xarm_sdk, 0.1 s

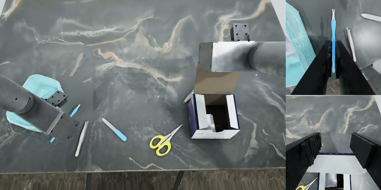R 567 -213 157, 61 -1 -79, -1 -100 0, 53. L 448 152 48, 11 -7 -99, -52 -85 1, 6. Camera 280 -37 554, 43 0 -90, -1 -100 0
right.set_servo_cartesian([566.9, -212.9, 156.8, 179.6, -37.9, -0.5])
right.set_gripper_position(630)
left.set_servo_cartesian([448.4, 152.0, 47.9, 179.7, -7.7, -31.5])
left.set_gripper_position(66)

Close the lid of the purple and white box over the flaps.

right.set_servo_cartesian([545.2, -212.8, 165.0, 179.6, -37.7, -0.3])
right.set_gripper_position(634)
left.set_servo_cartesian([461.8, 168.8, 87.1, 179.9, -8.3, -34.7])
left.set_gripper_position(0)
